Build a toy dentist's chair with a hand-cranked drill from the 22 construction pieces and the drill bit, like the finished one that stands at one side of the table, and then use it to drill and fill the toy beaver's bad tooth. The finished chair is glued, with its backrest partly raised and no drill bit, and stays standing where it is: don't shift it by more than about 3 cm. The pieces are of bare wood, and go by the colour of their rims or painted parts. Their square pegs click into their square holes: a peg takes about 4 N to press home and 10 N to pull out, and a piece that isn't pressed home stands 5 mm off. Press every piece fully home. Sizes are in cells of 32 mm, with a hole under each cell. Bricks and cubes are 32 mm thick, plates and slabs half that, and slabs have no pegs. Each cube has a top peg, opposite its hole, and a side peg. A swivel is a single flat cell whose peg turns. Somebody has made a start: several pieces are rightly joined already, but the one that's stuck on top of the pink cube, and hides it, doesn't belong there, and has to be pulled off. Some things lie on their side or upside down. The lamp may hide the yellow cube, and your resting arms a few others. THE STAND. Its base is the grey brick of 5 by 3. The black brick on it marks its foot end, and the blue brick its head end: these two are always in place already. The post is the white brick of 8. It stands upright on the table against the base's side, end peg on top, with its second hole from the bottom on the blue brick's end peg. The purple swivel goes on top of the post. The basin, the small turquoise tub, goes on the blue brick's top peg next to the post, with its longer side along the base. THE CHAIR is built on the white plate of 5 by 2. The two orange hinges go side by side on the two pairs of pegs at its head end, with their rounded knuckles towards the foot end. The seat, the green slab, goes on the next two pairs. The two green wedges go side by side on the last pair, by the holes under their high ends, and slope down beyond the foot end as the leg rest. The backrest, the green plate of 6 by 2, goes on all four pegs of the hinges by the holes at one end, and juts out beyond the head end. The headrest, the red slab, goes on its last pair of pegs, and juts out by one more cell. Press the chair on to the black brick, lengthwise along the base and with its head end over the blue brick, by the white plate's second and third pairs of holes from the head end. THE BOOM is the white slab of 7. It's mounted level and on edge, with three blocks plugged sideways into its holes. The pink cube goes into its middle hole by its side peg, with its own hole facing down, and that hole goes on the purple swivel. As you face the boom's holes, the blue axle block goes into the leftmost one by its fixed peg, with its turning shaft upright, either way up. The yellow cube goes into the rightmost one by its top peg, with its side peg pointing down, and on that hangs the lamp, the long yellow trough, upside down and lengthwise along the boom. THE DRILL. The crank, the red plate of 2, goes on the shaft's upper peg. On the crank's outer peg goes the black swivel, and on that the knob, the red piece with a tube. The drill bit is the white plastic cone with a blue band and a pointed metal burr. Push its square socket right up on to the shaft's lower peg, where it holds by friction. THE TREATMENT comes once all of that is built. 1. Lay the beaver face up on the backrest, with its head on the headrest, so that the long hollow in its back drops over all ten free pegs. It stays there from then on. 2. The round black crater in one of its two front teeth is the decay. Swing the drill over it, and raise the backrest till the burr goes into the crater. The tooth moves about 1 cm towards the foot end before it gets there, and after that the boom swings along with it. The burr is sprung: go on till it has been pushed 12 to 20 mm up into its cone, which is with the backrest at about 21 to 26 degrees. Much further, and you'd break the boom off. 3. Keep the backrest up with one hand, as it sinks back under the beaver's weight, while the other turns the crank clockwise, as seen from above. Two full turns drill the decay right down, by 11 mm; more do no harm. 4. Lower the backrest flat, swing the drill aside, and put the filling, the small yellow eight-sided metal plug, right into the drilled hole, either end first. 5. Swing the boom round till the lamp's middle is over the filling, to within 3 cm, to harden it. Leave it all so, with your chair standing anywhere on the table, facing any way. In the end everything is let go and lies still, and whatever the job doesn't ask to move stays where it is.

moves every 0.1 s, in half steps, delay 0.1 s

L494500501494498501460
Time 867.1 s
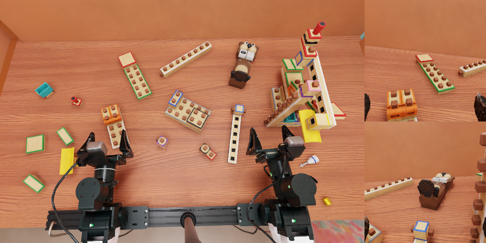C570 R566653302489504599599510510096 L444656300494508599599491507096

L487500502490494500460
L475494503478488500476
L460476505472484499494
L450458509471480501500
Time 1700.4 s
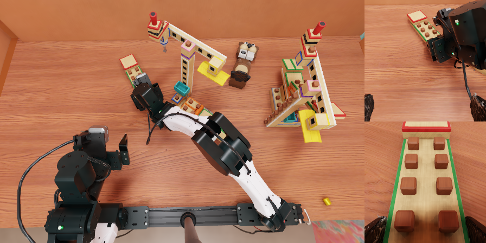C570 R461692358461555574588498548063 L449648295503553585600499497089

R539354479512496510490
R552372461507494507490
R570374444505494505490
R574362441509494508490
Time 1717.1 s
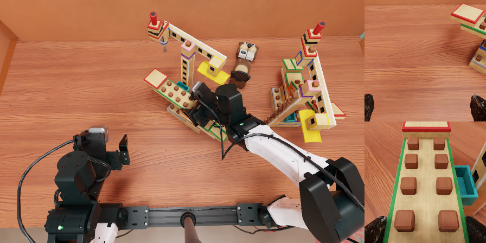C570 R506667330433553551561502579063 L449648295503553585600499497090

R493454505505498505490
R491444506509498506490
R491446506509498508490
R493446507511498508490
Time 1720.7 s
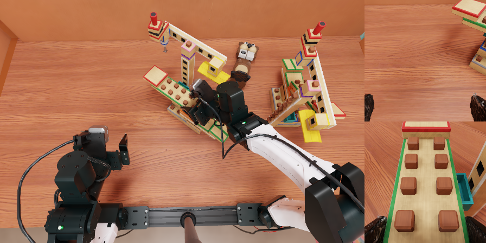C570 R506664330432552552562501579063 L449648295503553585600499497090

R499518496504504499490
R496514497506506499490
R496510497
R498512498
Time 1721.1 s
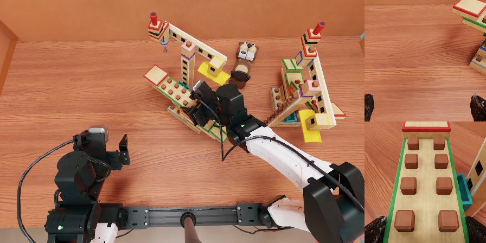C570 R506664330433550555563499578063 L449648295503553585600499497090

R499514496
R499514494
R499514494
R497514493
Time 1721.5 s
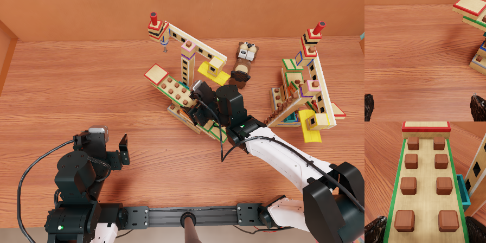C570 R506664330434550556564499577063 L449648295503553585600499497090

R497512493
R497512493
R497512493
R497512493
R497512493
R499510496
R498508498
R500504500
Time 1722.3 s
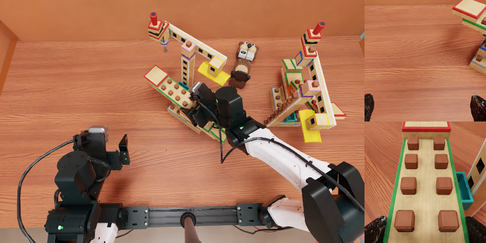C570 R505665330434550556564498577063 L449648295503553585600499497090

R500504500
R500506500
R500504500
R500506500
R500504500
R500506500
R500504500
R500506500
R500506500
R500506500
R500506500
R500510498498498500490
R500518498496498497490
R501522496494498497490
R500518498494498497490
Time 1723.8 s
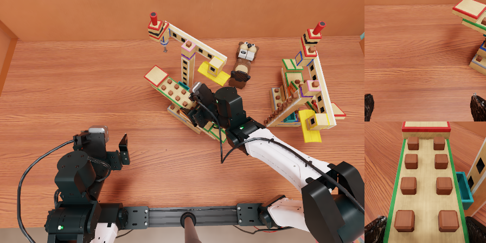C570 R506665330434550556564498577063 L449648295503553585600499497090

R500516498
R498508498
R498502498500498500490
hold
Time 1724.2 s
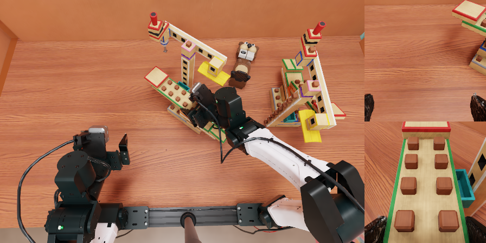C570 R506666329434551555564499577063 L449648295503553585600499497090

hold
hold
hold
R498504498
R498506498500498498490
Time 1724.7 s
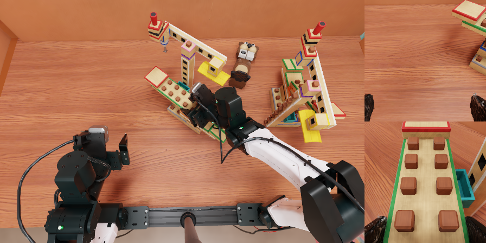C570 R506666329434551556564499577063 L449648295503553585600499497090

R498508498
R498510498
R498510498
R498512498501496496490
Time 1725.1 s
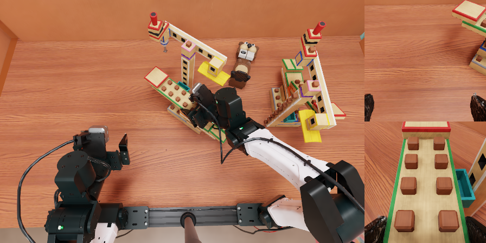C570 R506666329434550556564499577063 L449648295503553585600499497090

R500512500499498496490
R502512500498502498490
R500508502
R499508504500502500490
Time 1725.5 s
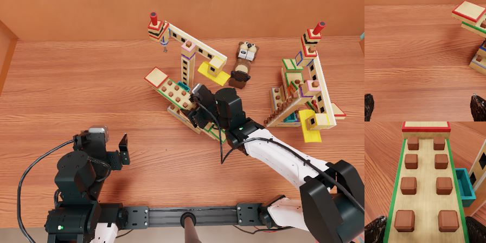C570 R506667329434551556563498577063 L449648295503553585600499497090

R498508502500498500490
R496510497498494498490
R499514496496496497490
R502512498496500497490
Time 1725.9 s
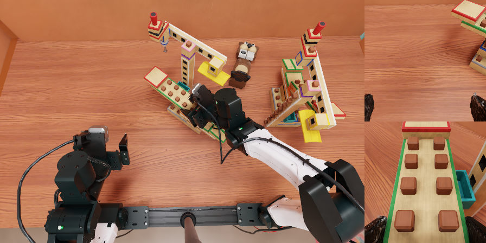C570 R505667329434550556563498577063 L449648295503553585600499497090

R502510498
R502510500
R502510500
R502510500
R502510500
R502510500
R502510500
R500508500
R502508500
R500508500
R500508500
R500508500
R500508500
R500506500
R500506500
R502508500
R504508501499500496490
R504510501
R504510501
R504510501501500496490
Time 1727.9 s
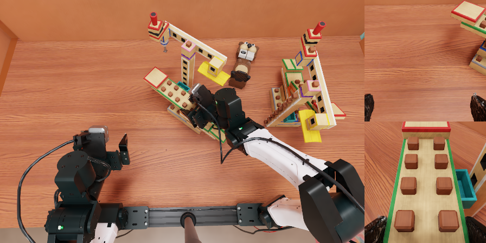C570 R505667329434550555563498578063 L449648295503553585600499497090

R504512501503498494490
R504514499498500498490
R503516496492502500490
R505522497492504499490
R507526495491502496490
R509526496498500491490
R509524498502498490490
R507524497500498492490
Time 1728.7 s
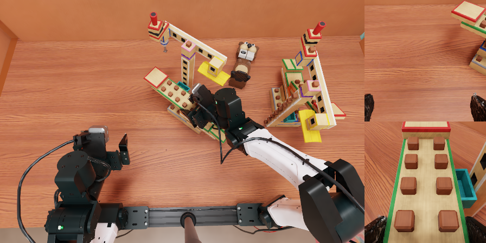C570 R505667329434550555563498577063 L449648295503553585600499497090

R505524495495500495490
R505524495495500495490
R507524497495500495490
R507524497495500495490
R507524497495500495490
R507524497495500495490
R507524497495500495490
R507524497495500495490
R507524497495500495490
R505514497497500495490
R505504497
R504496499
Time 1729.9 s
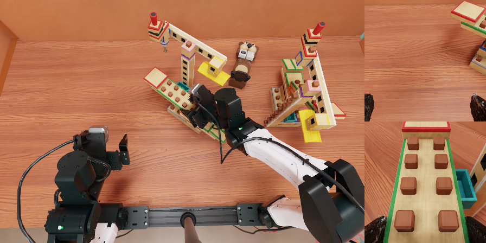C570 R505667329434550555563498578063 L449648295503553585600499497090

R502486498498500498490
R502478498
R500468500504500503490
R498460500506498503490
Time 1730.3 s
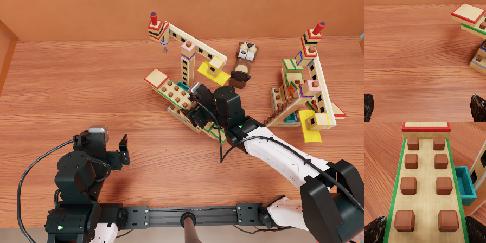C570 R506667329435553554563499577063 L449648295503553585600499497090

R496450501507498505490
R496450501509498506490
R493452503509498508490
R493454505511498508490
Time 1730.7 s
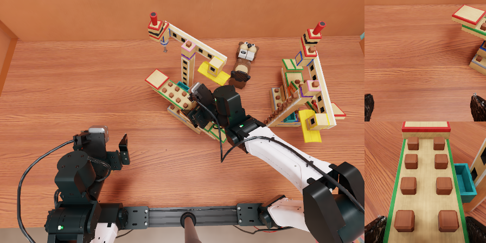C570 R506667329436555553564500577063 L449648295503553585600499497090

R493454505511498508490
R493454505511498508490
R493454505511498508490
R493454505511498508490
R493456505511498508490
R493462505509498506490
R493474505505498505490
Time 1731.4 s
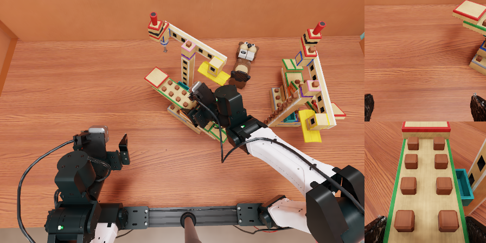C570 R506664329435553554563499577063 L449648295503553585600499497090

R495480505
R495482503
R495482505
R495484505
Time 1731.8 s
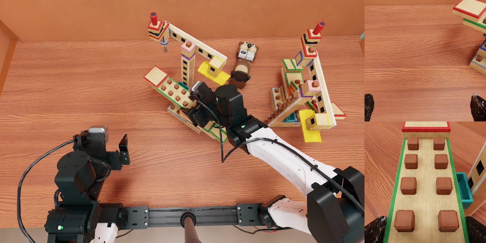C570 R506663329434552554563499578063 L449648295503553585600499497090

R495484505
R497484504
R497484504
R497484504
R497484504
R497484504
R497486504
R497490504
R500496502
hold
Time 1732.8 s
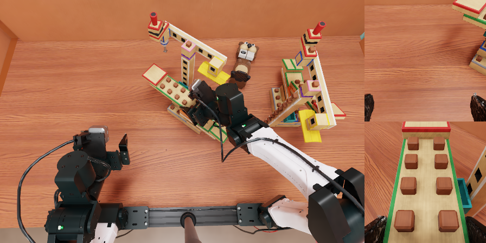C570 R505661329433551555563498578063 L449648295503553585600499497090

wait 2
L507502505501502494500
L514502513500504488500
L532508526501508474500
L544516535499512463500
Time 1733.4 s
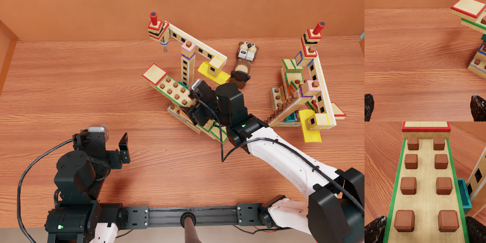C570 R505661329433551555563498578063 L450647297505550586600497496090

L556526537495514452500
L563538532490516447500
L566538527486518444500
L567538523484520444500
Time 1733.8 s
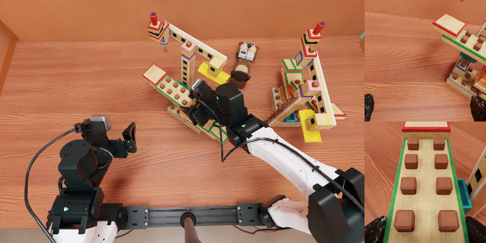C570 R505661329433551555563498578063 L456646304519545587597478490090

L568536517484524444500
L569536511482524444500
L569536503480526445500
L567534498478526445500
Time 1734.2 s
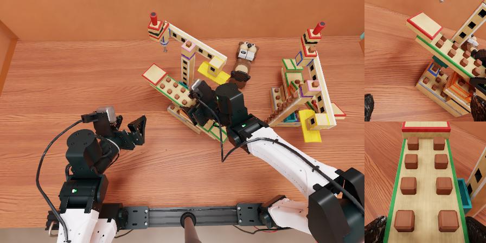C570 R505661329433551555563498578063 L465648310538540583587453482090

L565536492475526447500
L564536486473528448500
L563534479473530450500
L562532475471530450500
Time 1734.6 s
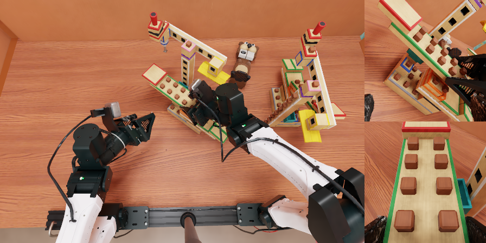C570 R505661329433551555563498578063 L473651312556533576570433477090

L559532468468532451500
L558534464466534453500
L556534472466536455500
L553536479465536459500
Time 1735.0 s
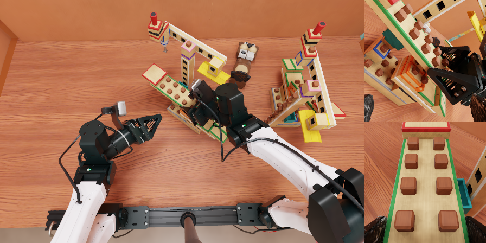C570 R505661329433551555563498578063 L480653311572525564550417476090

L548548493462534462500
L543554500465532467500
L533548496468528474500
L528540493473524481500
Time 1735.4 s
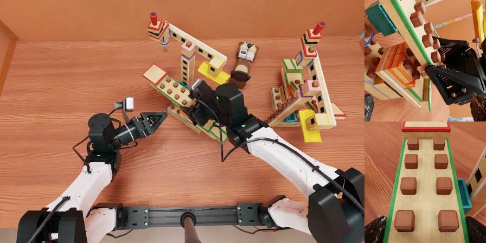C570 R505661329433551555563498578063 L485660314584519551532407482090

L523524494483520485500
L520518500486518485500
L518510501490516488500
L516508501492514490500
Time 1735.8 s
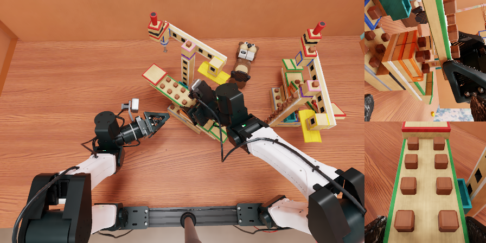C570 R505661329433551555563498578063 L487666315589517543524404489090

L514504499495512493500
L514504499495512493500
L514506499495512493500
L514508499495512493500
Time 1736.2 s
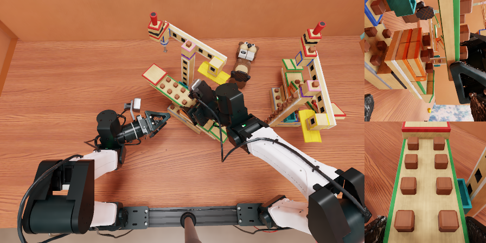C570 R505661329433551555563498578063 L488668316590515540521403491090

L513504498495510493500
L511498496497510495500
L511496496499508496500
L511494496500508498500
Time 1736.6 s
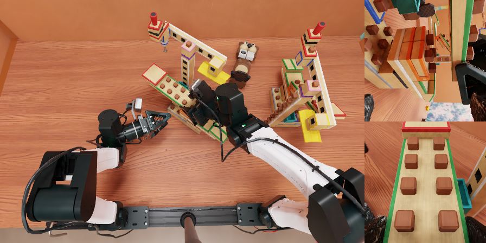C570 R505661329433551555563498578063 L489670316591514538518402492090

L509496496498506498500
L509496496498506498500
L509496496500506498500
L509496496500506498500
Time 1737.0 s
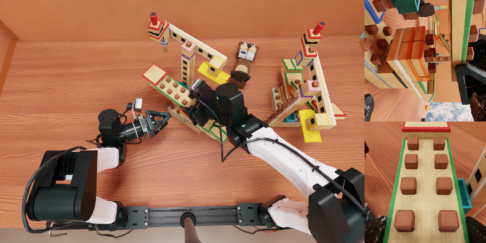C570 R505661329433551555563498578063 L489670316591514538518402493090

L509496496500506498500
L509496496500506498500
L509496496500506498500
L509496496500506498500
L507496497
L504496499
hold
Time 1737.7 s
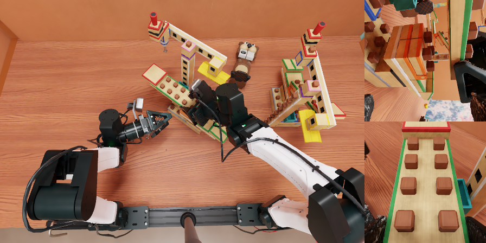C570 R505661329433551555563498578063 L490669316592513536517402492090

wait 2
R500512500498498498490
R500520498496498497490
R500526498494496497490
R501532496493494497490
R501536496493494497490
R499536496493492497490
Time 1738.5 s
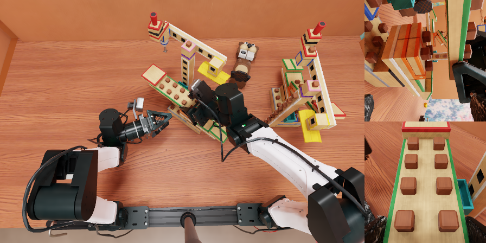C570 R505661329432551554562499579063 L490669316593513536517402492090

R498536498493488497490
R498534498494490497490
R496530497498492498490
R496520497500494498490
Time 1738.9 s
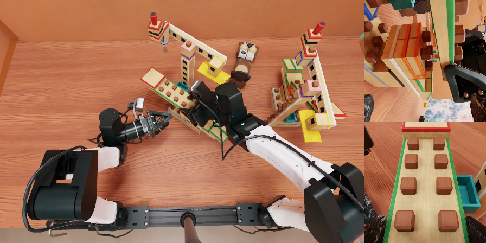C570 R504663329431551551559500581063 L490669316593513535517402492090

R499522496500494498490
R501526492499496496490
R501528492497496495490
R503530493495496495490
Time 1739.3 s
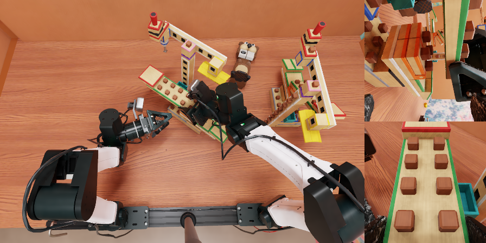C570 R503662329429549551558499581063 L490669316593513535517402492090

R503528493495498495490
R503528493495498495490
R503528494495498495490
R503528494495498495490
R503528494495498495490
R503528494495498495490
R503528494495498495490
R503526494495498495490
R503520494
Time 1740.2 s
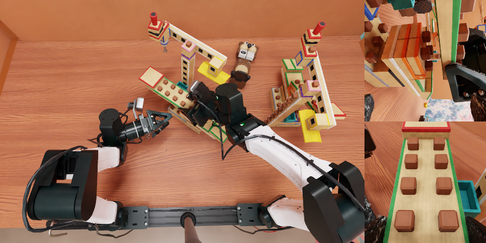C570 R503664329430550551558499582063 L490669316593513535517402492090

R501510496
R500506498
R500508498
R500508498
R500508498
R501506496
R500506498
R500506498
R500506498
R500506498
R500506498
R500504498
R500504498
R500504498
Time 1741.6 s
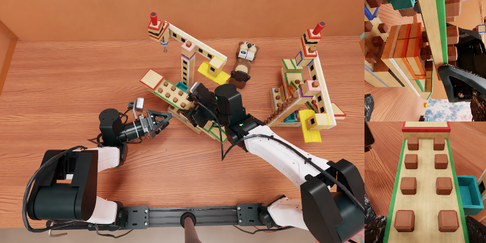C570 R504665329430551550557499582063 L490669316593513535517402492090

hold
R500504498
R502504500
R506506503502500500490
R506506503
R505504505
R503498505
R501494504
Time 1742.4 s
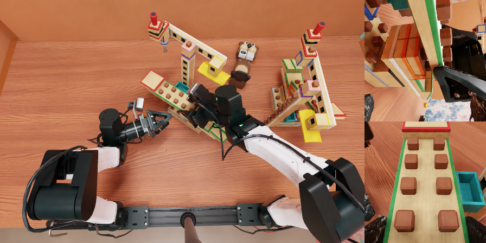C570 R504667328430551550557499582063 L490669316593513535517402492090

R501494504
R501494504
R501494504
R501494504
R501494504
R501494504
R500496502
R500496502
R500496502
hold
hold
R498496502
hold
R498496502
hold
hold
R498496502
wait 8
R500500502
R500504502
R498506500
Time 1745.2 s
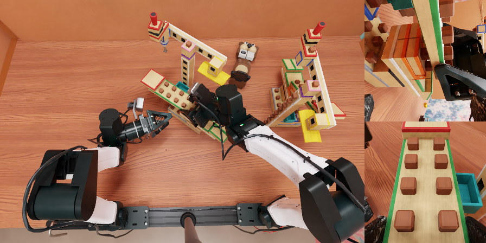C570 R504666329430550550557498582063 L490669316593513535517402492090

R500510498
R504514499496502497490
R508516501494506499490
R506514501496504499490
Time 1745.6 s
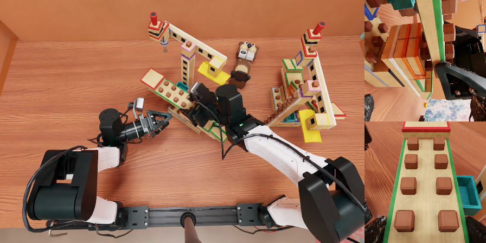C570 R504666329430550551557498582063 L490669316593513535517402492090

R504510503
R500510498498500500490
R499510494498498500490
R501510494
